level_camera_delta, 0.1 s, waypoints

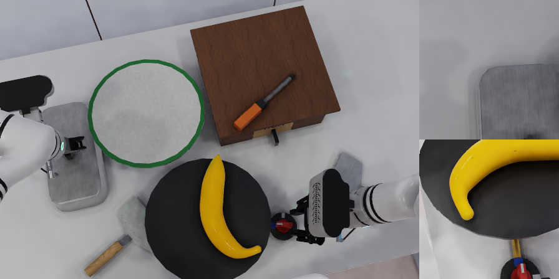R 159 952 170, -44 90 3, 6 0 100, 32. L -275 958 313, -6 96 26, 97 0 23, 12. Camera 1024, 0 94 33, 100 0 0

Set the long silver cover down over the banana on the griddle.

R501500499500500500501 L504502484494499499488
